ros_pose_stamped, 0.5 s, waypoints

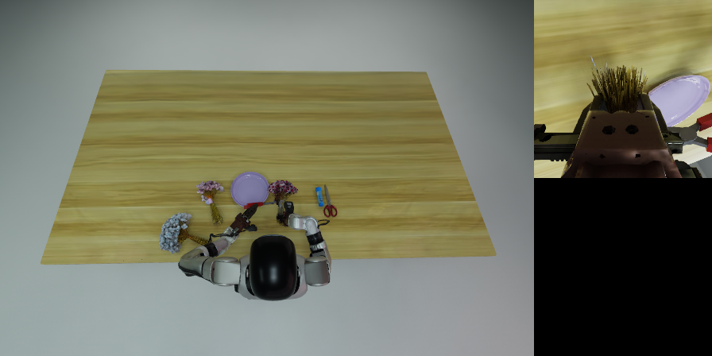R 247 -50 91, 36 32 -88, -4 94 33, 26. L 277 69 141, 79 -61 -8, -13 -29 95, 55. Camera -35 16 1167, 40 0 -92, 0 -100 0
right_pose: {position: {x: 0.2470, y: -0.0502, z: 0.0911}, orientation: {x: 0.010, y: 0.968, z: 0.166, w: 0.186}}
right_gripper: {position: 0.0263}
left_pose: {position: {x: 0.2772, y: 0.0694, z: 0.1408}, orientation: {x: 0.704, y: 0.216, z: 0.389, w: 0.554}}
left_gripper: {position: 0.0551}

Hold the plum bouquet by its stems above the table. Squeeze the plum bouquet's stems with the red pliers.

right_pose: {position: {x: 0.2492, y: -0.0473, z: 0.0939}, orientation: {x: 0.011, y: 0.967, z: 0.174, w: 0.187}}
right_gripper: {position: 0.0000}
left_pose: {position: {x: 0.2818, y: 0.0691, z: 0.1477}, orientation: {x: 0.700, y: 0.206, z: 0.395, w: 0.559}}
left_gripper: {position: 0.0518}
